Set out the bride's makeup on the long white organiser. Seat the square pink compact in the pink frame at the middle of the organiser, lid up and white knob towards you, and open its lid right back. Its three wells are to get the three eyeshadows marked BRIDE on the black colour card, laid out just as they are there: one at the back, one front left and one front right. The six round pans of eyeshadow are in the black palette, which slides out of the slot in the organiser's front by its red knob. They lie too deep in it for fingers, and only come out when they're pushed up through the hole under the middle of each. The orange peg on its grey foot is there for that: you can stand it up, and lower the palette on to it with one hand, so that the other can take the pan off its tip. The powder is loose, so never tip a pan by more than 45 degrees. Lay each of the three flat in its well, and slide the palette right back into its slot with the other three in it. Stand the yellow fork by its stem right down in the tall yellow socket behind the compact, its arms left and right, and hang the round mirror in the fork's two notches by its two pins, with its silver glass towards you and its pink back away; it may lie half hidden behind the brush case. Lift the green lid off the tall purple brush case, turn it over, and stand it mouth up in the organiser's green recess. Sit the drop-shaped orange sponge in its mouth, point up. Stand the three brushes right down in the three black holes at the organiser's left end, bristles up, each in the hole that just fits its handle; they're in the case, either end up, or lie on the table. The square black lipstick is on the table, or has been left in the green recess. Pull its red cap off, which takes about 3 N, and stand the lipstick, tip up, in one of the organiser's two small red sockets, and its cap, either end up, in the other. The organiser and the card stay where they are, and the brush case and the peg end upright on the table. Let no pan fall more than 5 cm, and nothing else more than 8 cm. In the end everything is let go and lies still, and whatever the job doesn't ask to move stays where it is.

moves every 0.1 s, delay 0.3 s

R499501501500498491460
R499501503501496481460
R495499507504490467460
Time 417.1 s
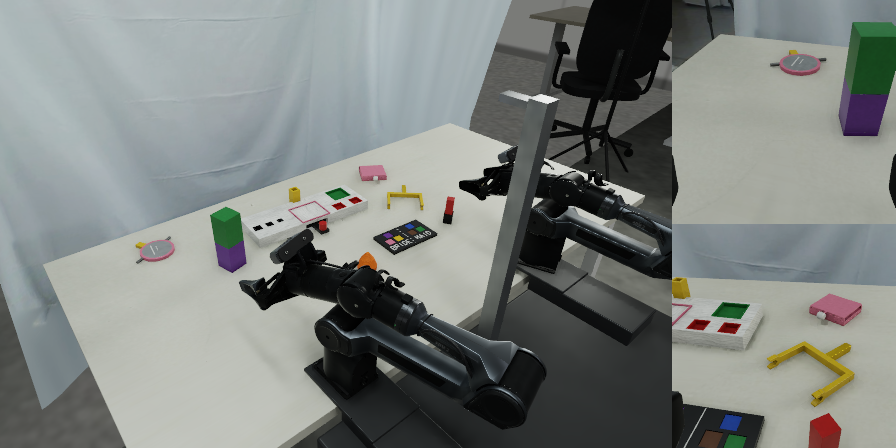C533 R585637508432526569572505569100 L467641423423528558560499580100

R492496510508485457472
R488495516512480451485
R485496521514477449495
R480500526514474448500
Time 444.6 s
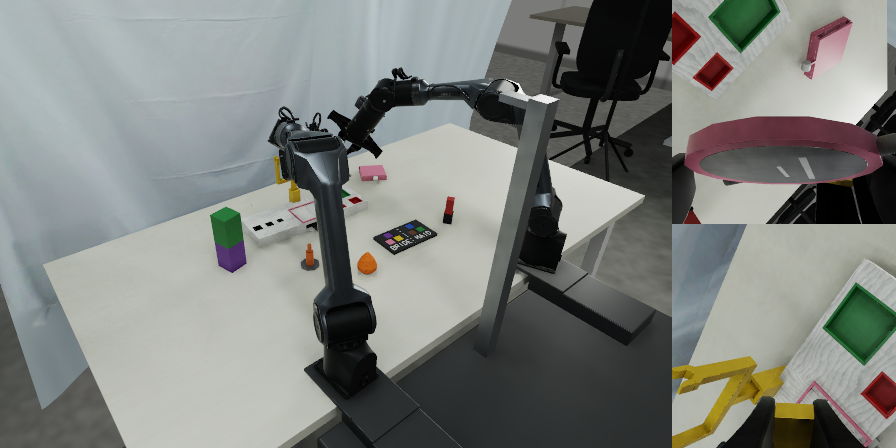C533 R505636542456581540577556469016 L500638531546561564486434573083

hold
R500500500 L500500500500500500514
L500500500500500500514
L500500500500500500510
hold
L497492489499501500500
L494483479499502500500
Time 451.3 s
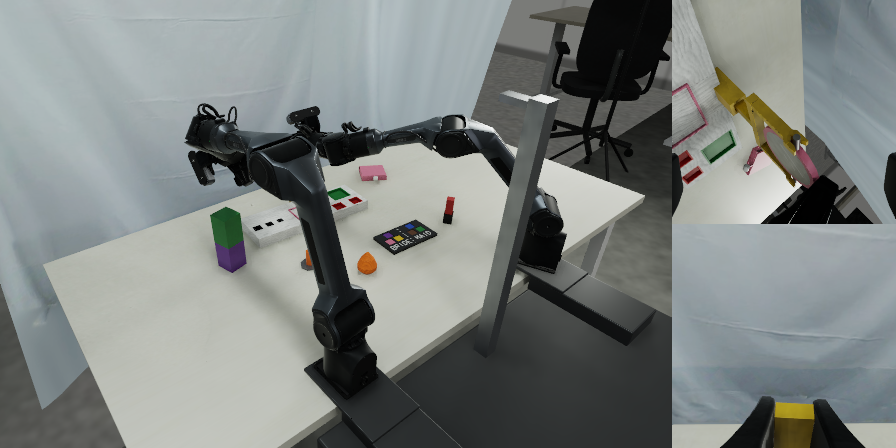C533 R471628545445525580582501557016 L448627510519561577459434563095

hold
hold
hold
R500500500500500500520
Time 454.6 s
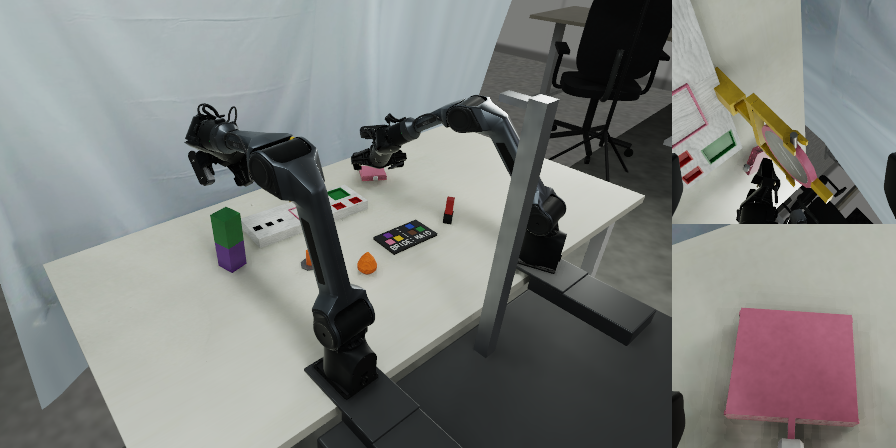C533 R532668586493570571599499510099 L448627510519561577459434563095

R501500503
hold
hold
hold
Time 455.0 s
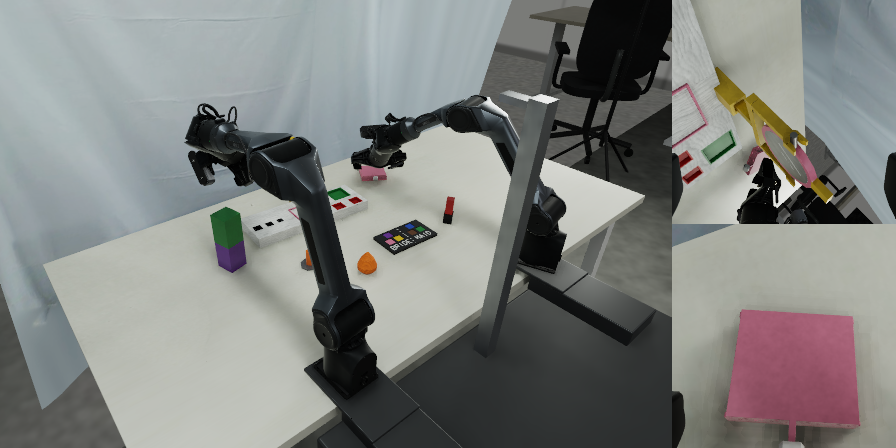C533 R532668586493570571599500510099 L448627510519561577459434563095

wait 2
R498509506
R497517513
R497522519
R498523523
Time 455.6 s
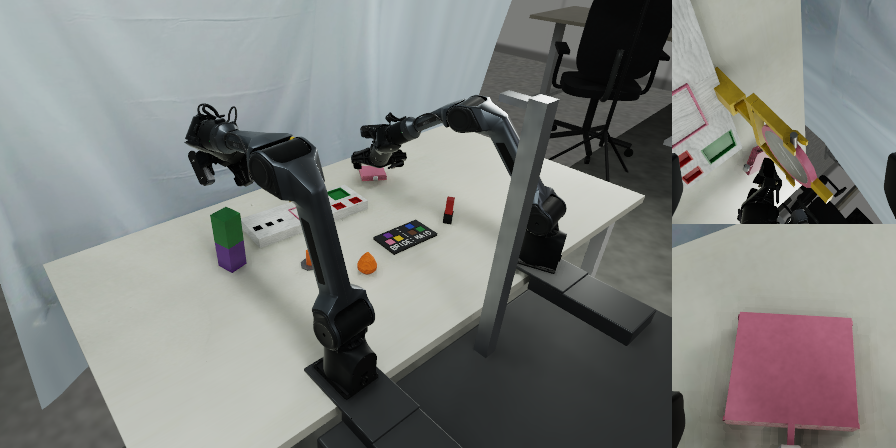C533 R532668587493571570600500510099 L448627510519561577459434563095

R499517520
R500512516501500500500
R500507511
R499505509
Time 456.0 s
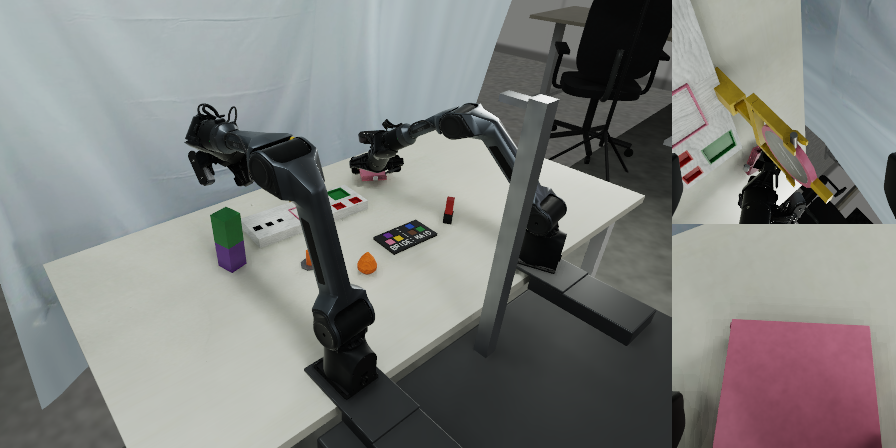C533 R532675593493571570600500509099 L448627510519561577459434563095

R499502506
R499500503
hold
hold
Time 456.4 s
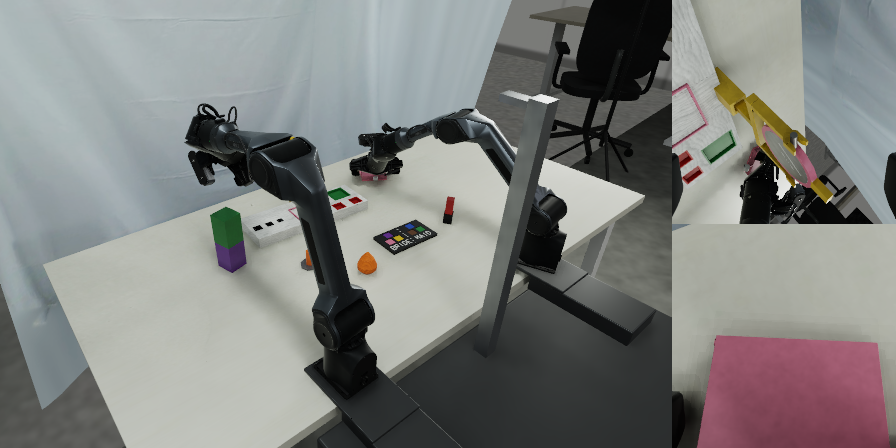C533 R532679596493571570600500509099 L448627510519561577459434563095

hold
hold
R500500500500500500469
R500499500500500500469
R500499500500500500482
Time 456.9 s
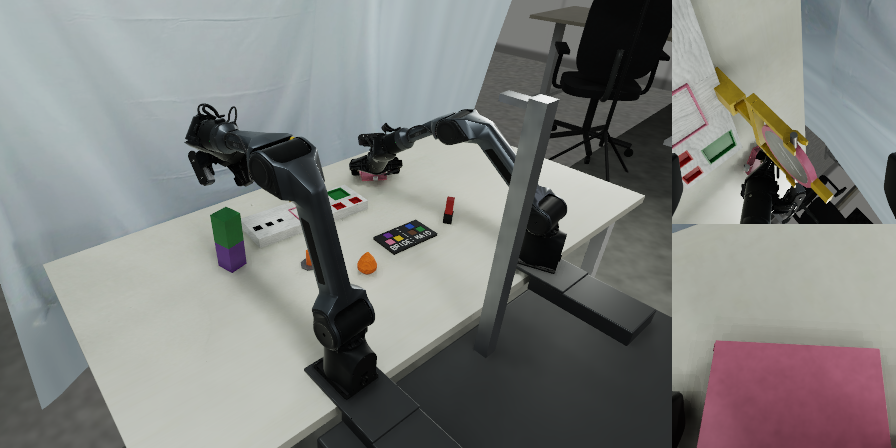C533 R532679597493570571600500509099 L448627510519561577459434563095

R500500500500500500489
R500500500500500500489
R500500500500500500489
hold
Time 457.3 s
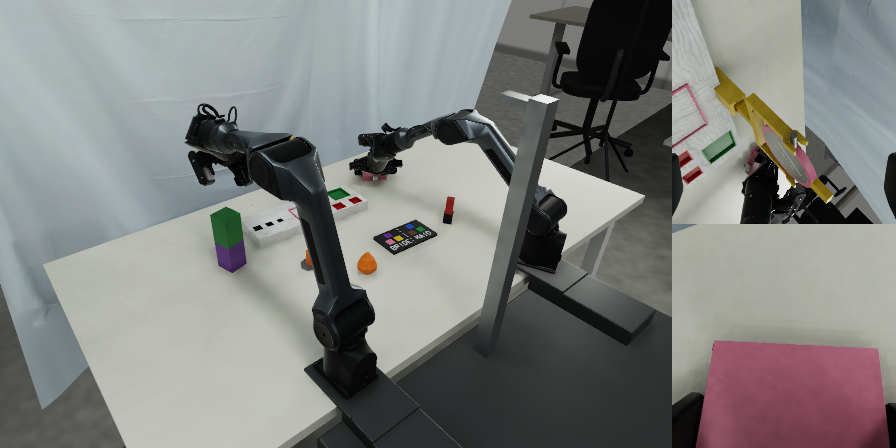C533 R532679597493571571600500509080 L448627510519561577459434563095

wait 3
R501486497
R503471494
R504463472500497499490
R503455452501495499490
R502457434502493500490
R497463423502491501490
R494470420502489501490
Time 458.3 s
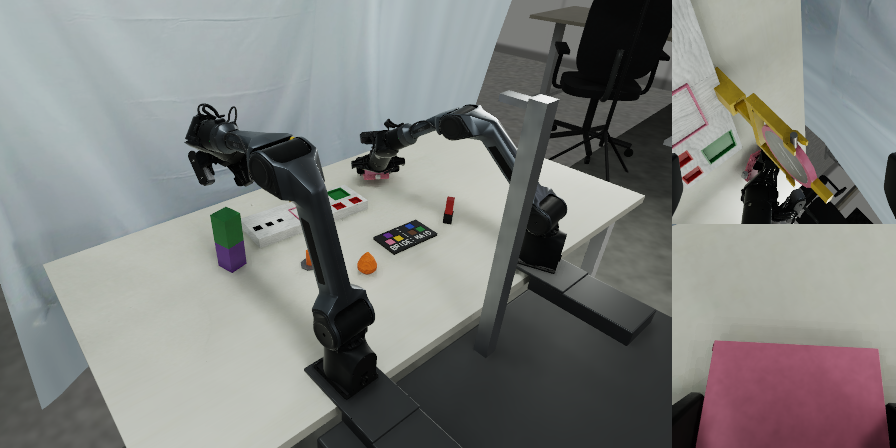C533 R534675592493573568599499511080 L448627510519561577459434563095

R493475420502488502490
R480479426503486503490
R467481430503485504490
R447482441503485506490
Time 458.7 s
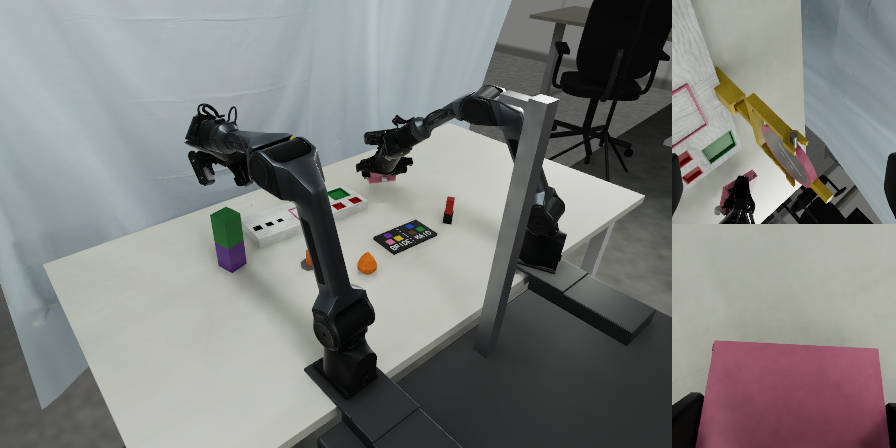C533 R534666567488574567598498520080 L448627510519561577459434563095

R434483449504485506490
R424485460504486506490
R420489467504488506490
R424497472503490504490
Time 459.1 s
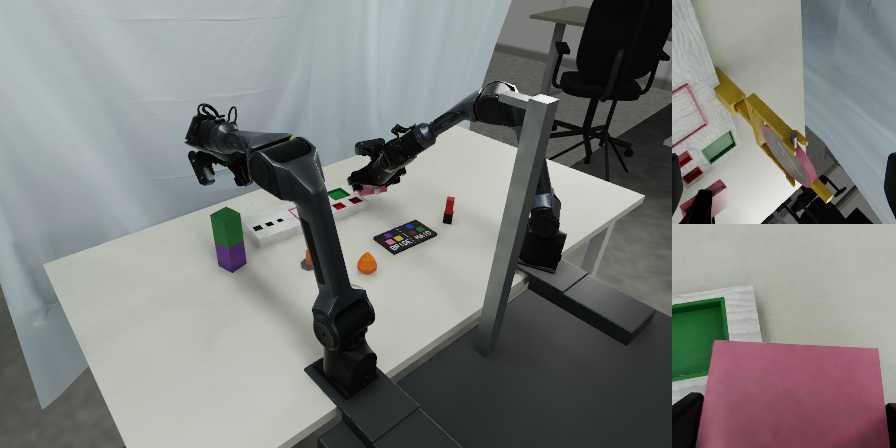C533 R522662544474572564593501537080 L448627510519561577459434563095

R428501474503491503490
R445506480503492502490
R460508484504493501490
R479508492503497501490
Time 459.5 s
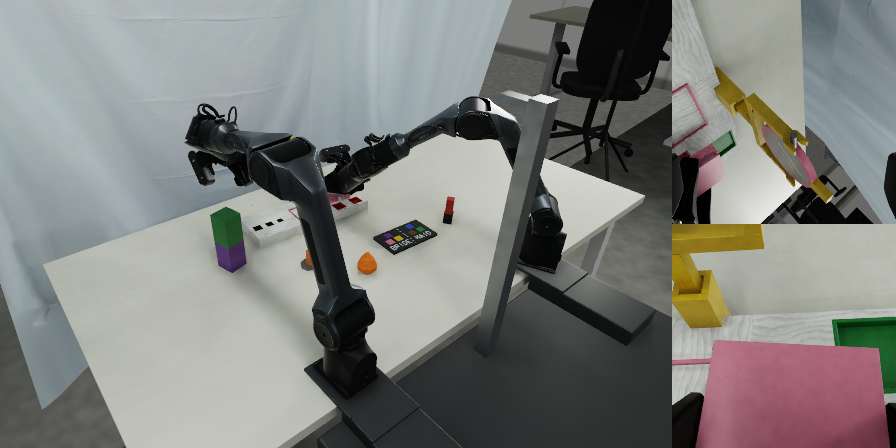C533 R494662533459569560586507550080 L448627510519561577459434563095

R491506498
R496499501
R496492501502500502490
R496491500
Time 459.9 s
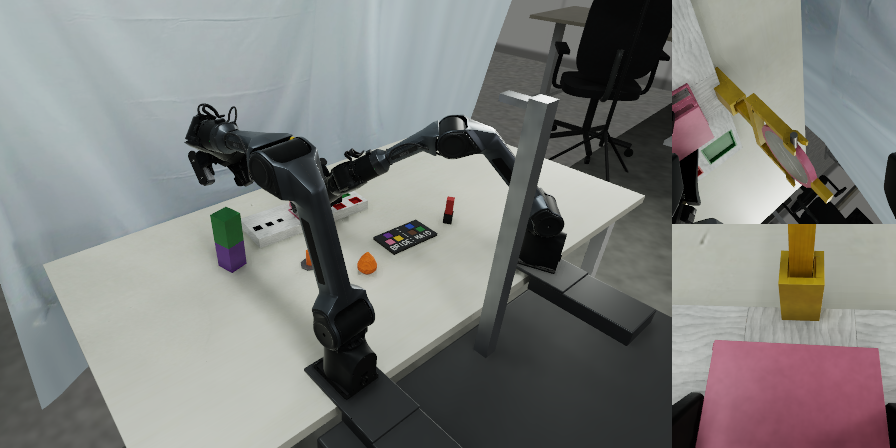C533 R482669527456568558582506556080 L448627510519561577459434563095

R496489500
R496489500
R496489500502500502490
R497490500
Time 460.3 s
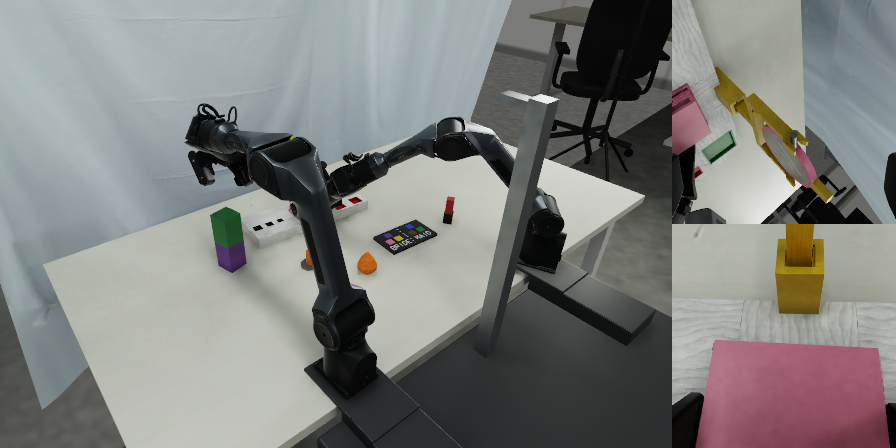C533 R482670528456568558583506556080 L448627510519561577459434563095

R498492500
R500493501
R500494501
R500495500
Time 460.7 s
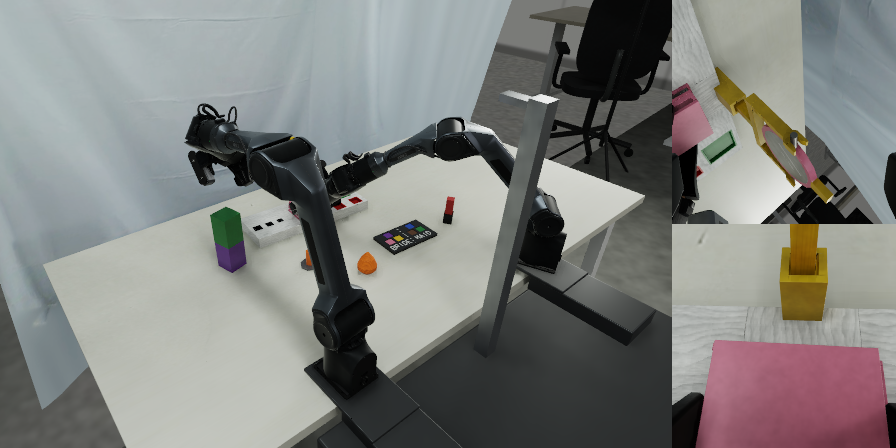C533 R482669528455567559583506556080 L448627510519561577459434563095

R500496500
R500497500
hold
hold
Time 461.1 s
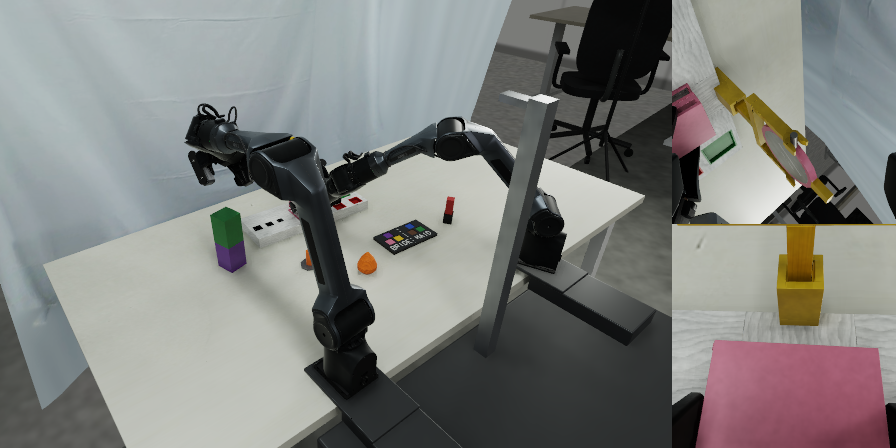C533 R482669528455567560583506556080 L448627510519561577459434563095

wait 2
R500503500
R500505500500500501490
R500507500
R501510499
R502511498
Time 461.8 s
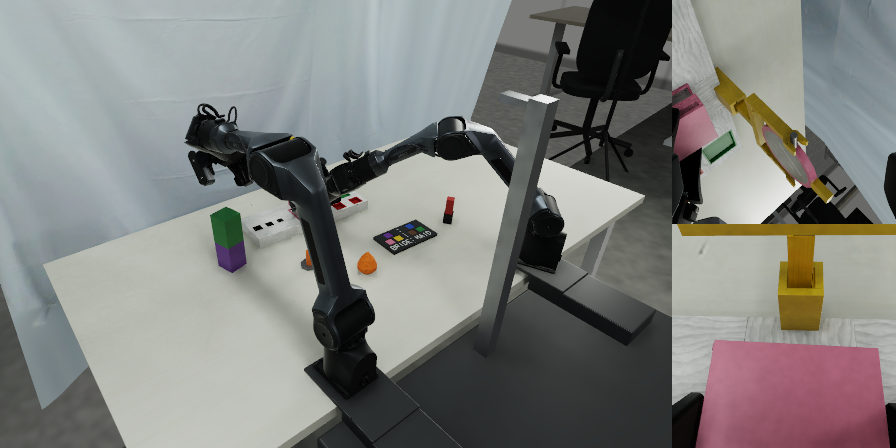C533 R482668528455566560583506556080 L448627510519561577459434563095

R503511498
R506510497
R507509497
R507507497
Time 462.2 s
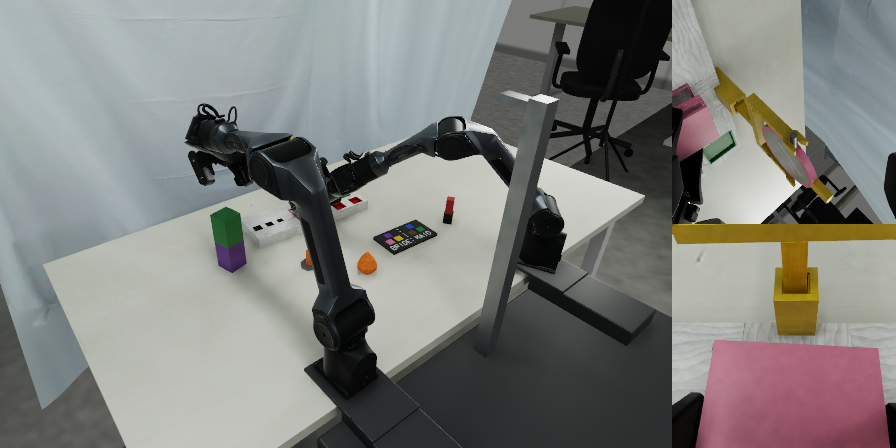C533 R482668529455565561583507555080 L448627510519561577459434563095

R505504497
R503506497
R502507497499499498490
R501508497499499497490
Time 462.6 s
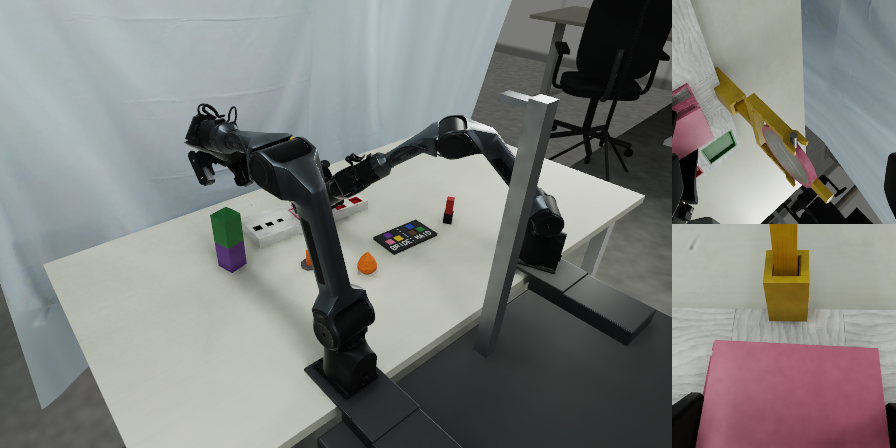C533 R484669529455565561583506555080 L448627510519561577459434563095

R501509498499499496490
R501508498498499495490
R501507499498500495490
R501509500498500494490
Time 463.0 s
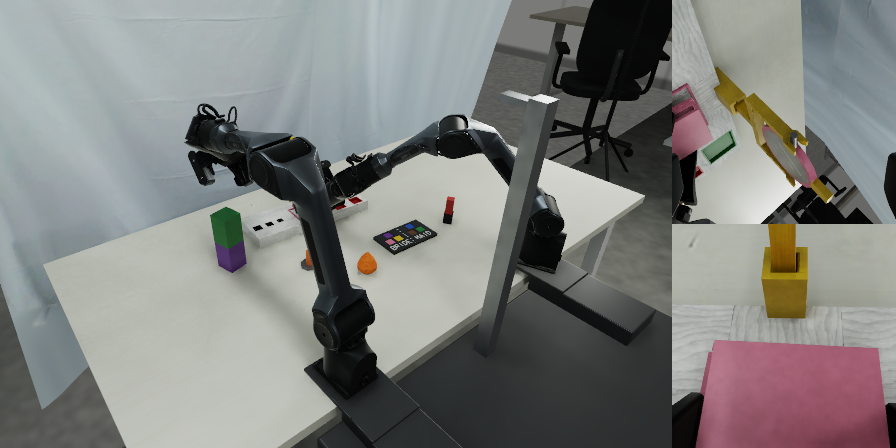C533 R484669528455565561583506556080 L448627510519561577459434563095

R500511500498501494490
R499512501498501495490
R497511501498501495490
R499510501499500497490
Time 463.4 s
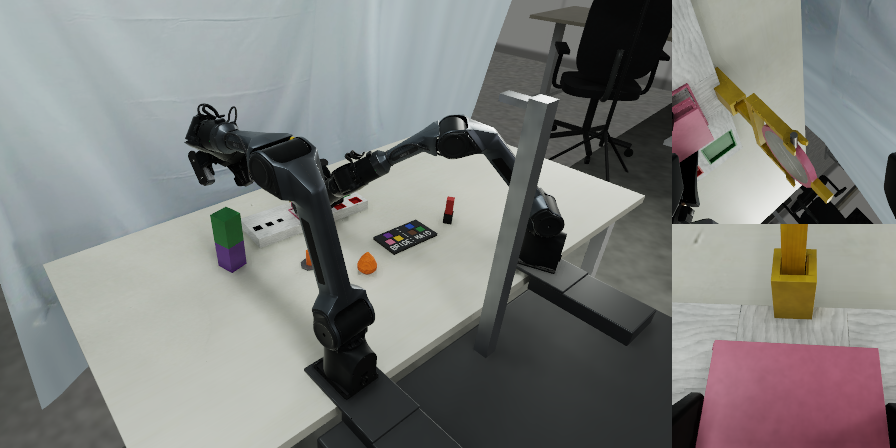C533 R483668528456568560583504556080 L448627510519561577459434563095

R500510500
R501510500
R501510500
R502510500
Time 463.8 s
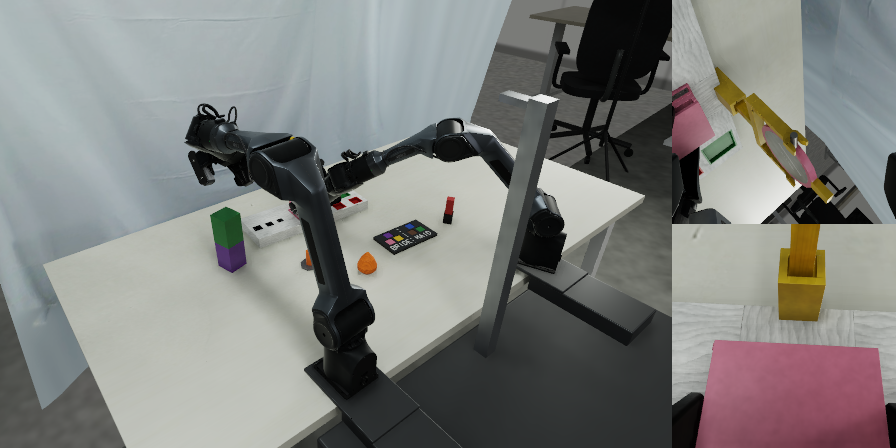C533 R482669528459569559583502556080 L448627510519561577459434563095

R501510500
R501508500
R501506500
R500502499
hold
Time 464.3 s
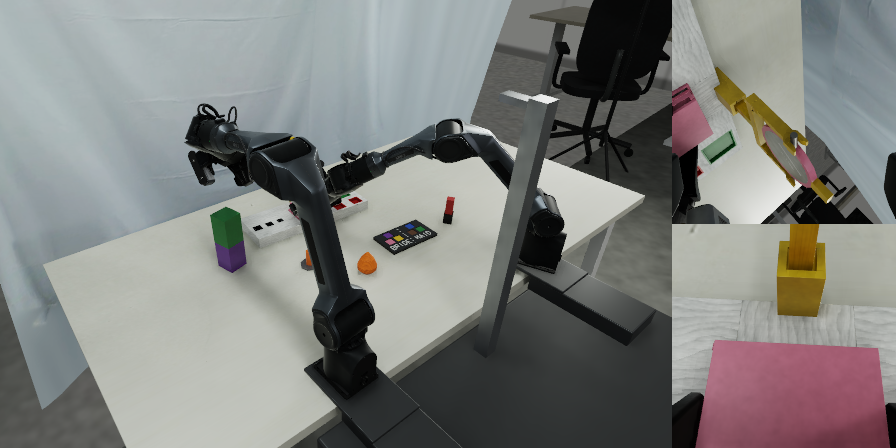C533 R482670528459570559583501556080 L448627510519561577459434563095

hold
R500500500500500500516
R500500500500500500516
R500500500500500500511
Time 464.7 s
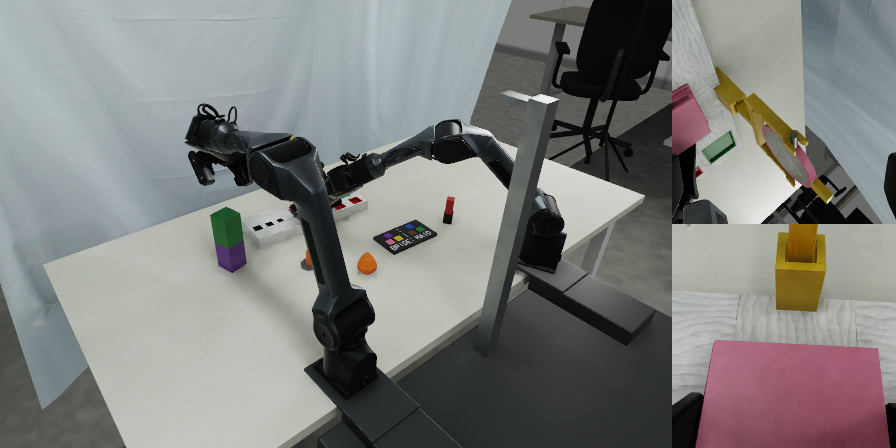C533 R483671528460570559583500556080 L448627510519561577459434563095

hold
R506491495
R512482490500501500500
R520476481499502499500
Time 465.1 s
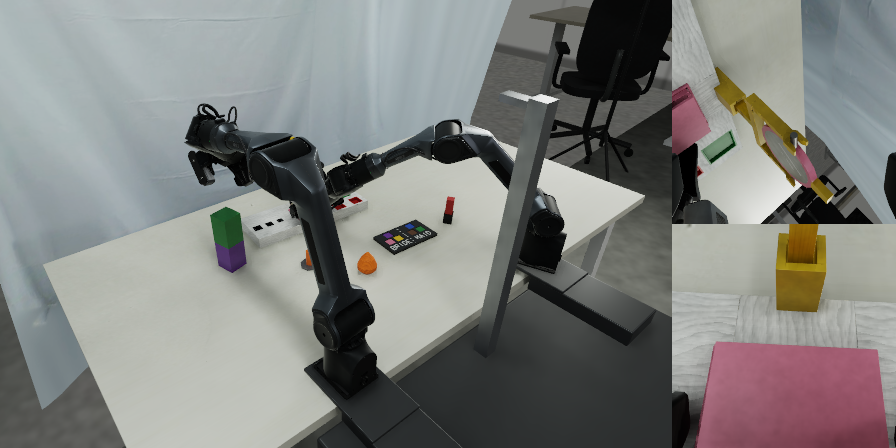C533 R483671528460570559583500556095 L448627510519561577459434563095

R524477473498503498500
R528486466495502496460
R529494462493501494460
R524503469493500493460
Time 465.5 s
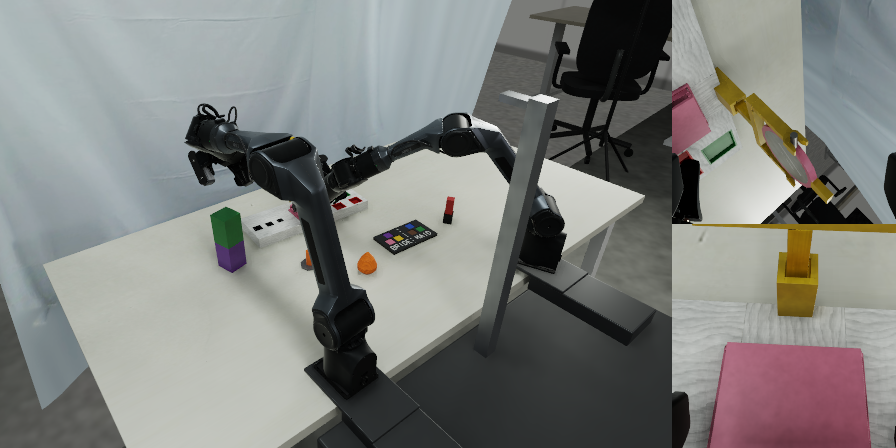C533 R485664524458569559583502556095 L448627510519561577459434563095

R518508477495500493473
R512509488497500495486
R510509495499500496500
R508507500500501497500
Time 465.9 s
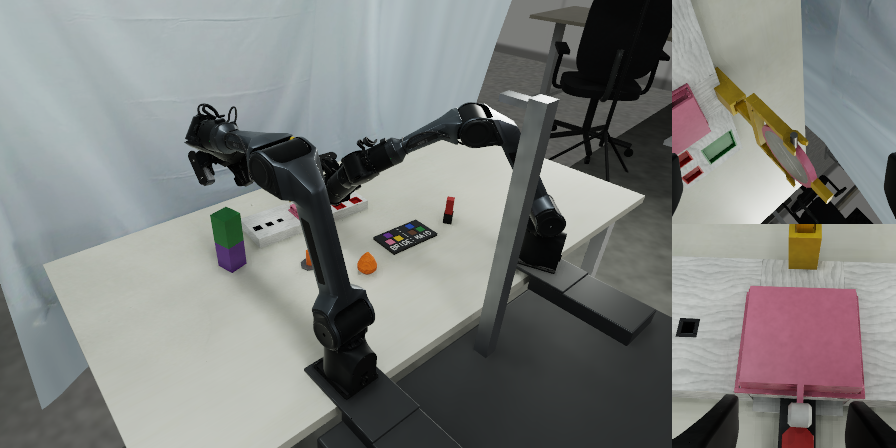C533 R491659513460574555583503556044 L448627510519561577459434563095

R507505500500501497500
R506504501
R506504501
R505504501
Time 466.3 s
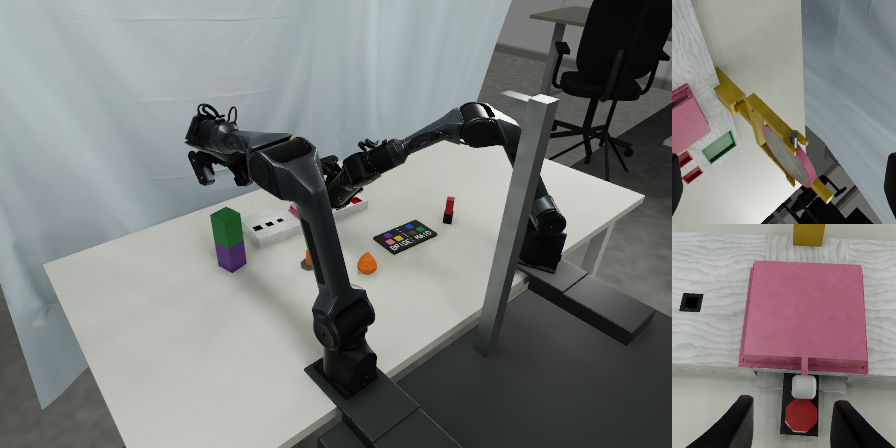C533 R492660511461575553582502557035 L448627510519561577459434563095

R504503500
R502502500
hold
hold
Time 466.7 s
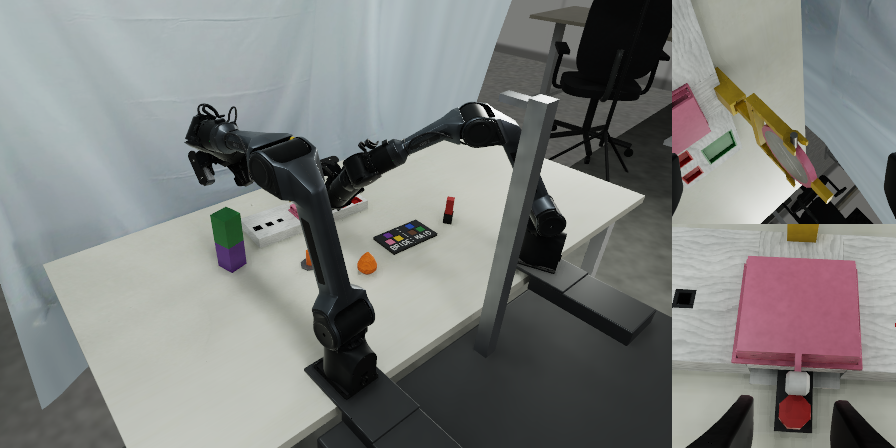C533 R493661511463576554583501556035 L448627510519561577459434563095

hold
R495510505
R490520510500499500500
R488524514
R487522517
R488515515
R489510513
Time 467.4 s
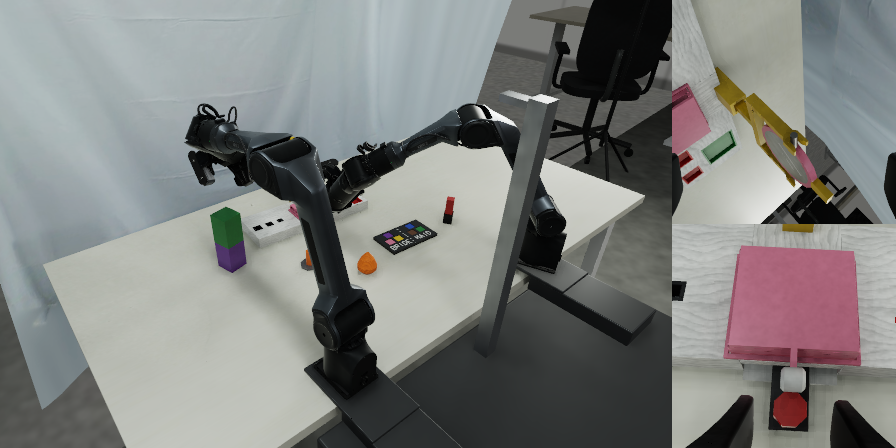C533 R494665512465577554583499556035 L448627510519561577459434563095

R491505508
R492503506
R493501504
R493501503
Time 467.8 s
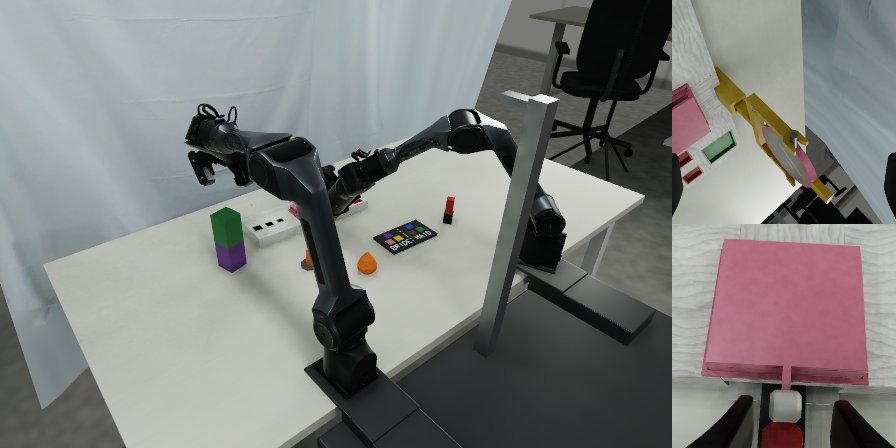C533 R492670516466577553583498556035 L448627510519561577459434563095

R494501503
R494501503
R495501503500500501474
R497501502500500501474
R499500501500500501487
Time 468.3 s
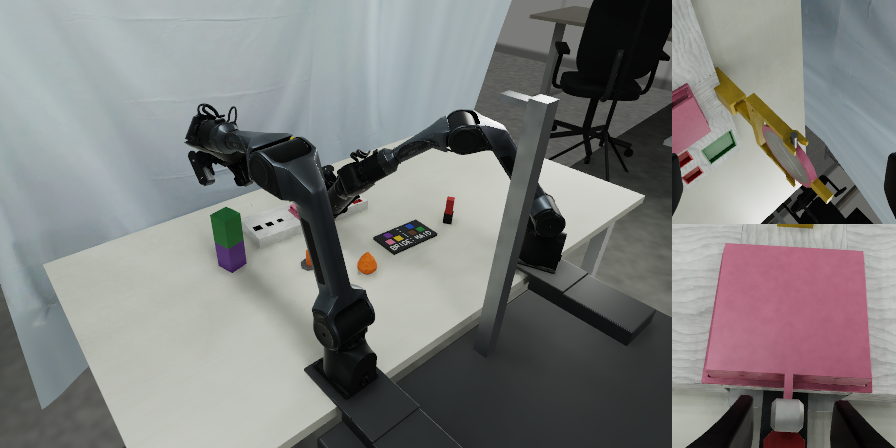C533 R491670516465577553583499556035 L448627510519561577459434563095

hold
R500501500500500500495
R500501500500500500495
R500501500500500500504
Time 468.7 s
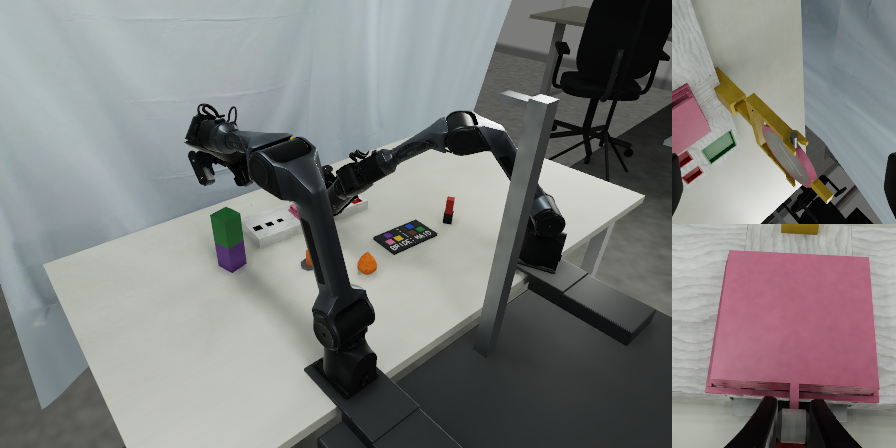C533 R490670517464576553583500556014 L448627510519561577459434563095

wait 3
R500490501502500501500
R500479503504500502500
R498470506506501504500
R495462508508500505500
R492459512509500506500
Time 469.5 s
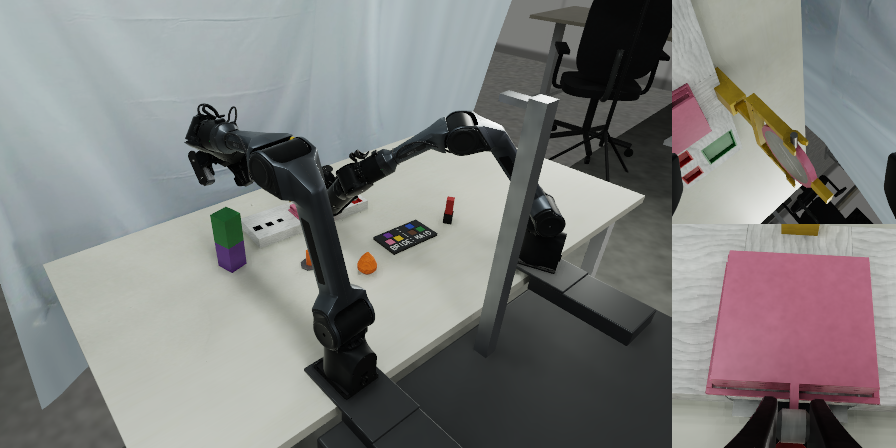C533 R490670517464576554583500556014 L448627510519561577459434563095

R489458516509500506500
R486460520509500506500
R485463523509500506500
R484469525509499506500
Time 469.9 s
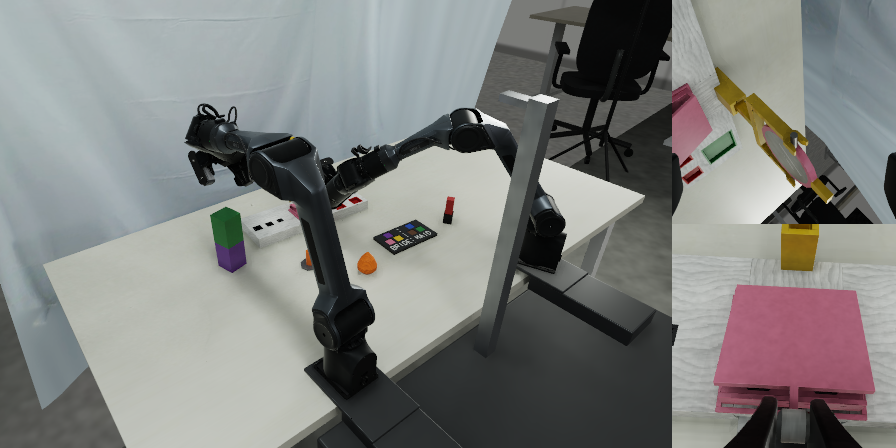C533 R489663518461572558583500556014 L448627510519561577459434563095

R484475524508499505500
R483484524507500504500
R482492524507500504500
R482496524507500504500
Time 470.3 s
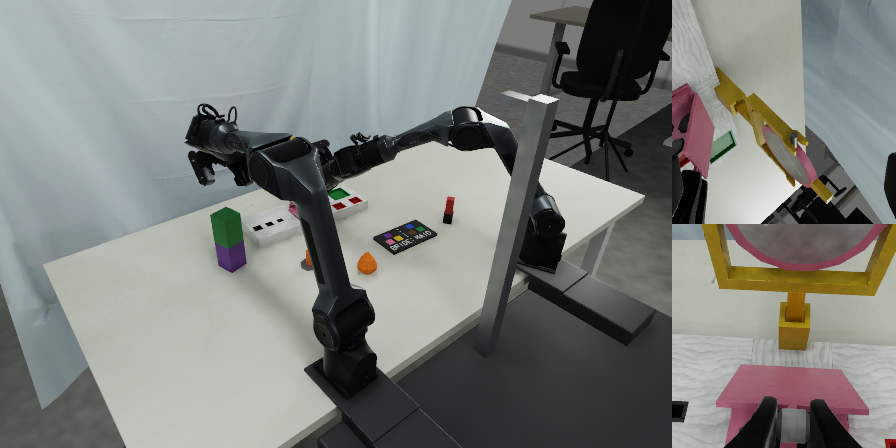C533 R484652526456563564583500556014 L448627510519561577459434563095

R482499524507499504500
R486501521505500503500
R489502519504501503500
R494503511
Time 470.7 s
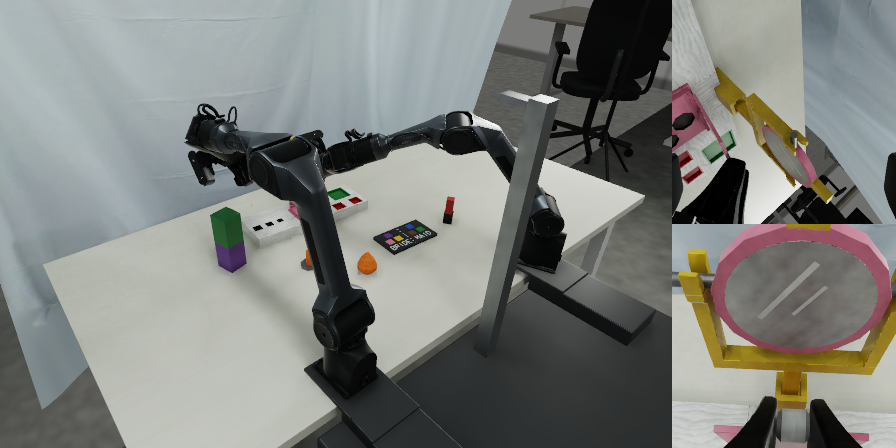C533 R478648534453554569583500556014 L448627510519561577459434563095

R498502505
R500502502
R501502501
hold
